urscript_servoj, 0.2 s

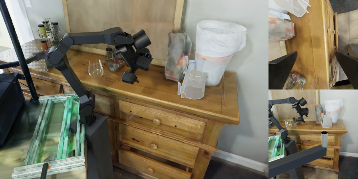R joints -54 70 70 -62 -18 47, 209 -197 155, 51 -18 -84, -85 7 -52, 86. Camera -513 -507 591, 75 36 -56, 43 -90 0
servoj([-0.9427, 1.2155, 1.2203, -1.0883, -0.3085, 0.8243])
rq_move(0)

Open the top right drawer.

servoj([-1.0895, 1.2571, 1.0362, -0.8947, -0.3266, 1.0985])
rq_move(10)
